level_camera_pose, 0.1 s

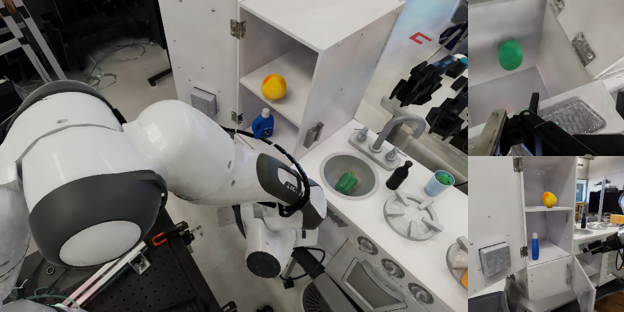R 174 792 432, 34 58 74, -70 -37 61, 82. Camera 987, 0 80 60, 100 0 0
R544698358534558574430463561082

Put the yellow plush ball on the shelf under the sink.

R534683362531560573428464560082
